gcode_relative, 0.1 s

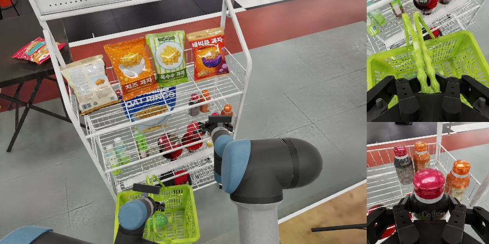R 793 -378 766, 79 -29 -54, -34 -94 0, 58. L 563 5 701, 41 -23 -88, -50 -86 0, 0. Camera 160 24 1656, 60 -23 -77, -37 -93 -1

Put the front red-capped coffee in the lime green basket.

T1 G91 G1 X0.0 Y0.0 Z0.0 A0.0 B0.0 C0.0 S18.0
T2 G91 G1 X0.0 Y0.0 Z0.0 A0.0 B0.0 C0.0 S0.4
